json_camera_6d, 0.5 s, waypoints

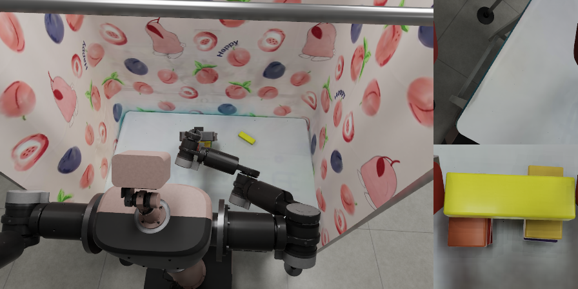R -77 -38 1394, 2 -2 100, 100 3 -2, 84. L -625 28 1007, 8 -6 99, 83 -55 -10, 106. Camera 1231, 0 -53 -85
{"right": {"position": [-0.077, -0.038, 1.394], "rotation": [0.027, -0.999, -0.020, 0.999, 0.027, -0.020], "gripper": 0.084}, "left": {"position": [-0.625, 0.028, 1.007], "rotation": [-0.555, -0.832, 0.000, 0.828, -0.552, -0.100], "gripper": 0.106}}

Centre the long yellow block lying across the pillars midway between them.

{"right": {"position": [-0.077, -0.037, 1.395], "rotation": [0.028, -0.999, -0.019, 0.999, 0.028, -0.019], "gripper": 0.083}, "left": {"position": [-0.625, 0.028, 1.007], "rotation": [-0.555, -0.832, 0.000, 0.828, -0.552, -0.100], "gripper": 0.106}}
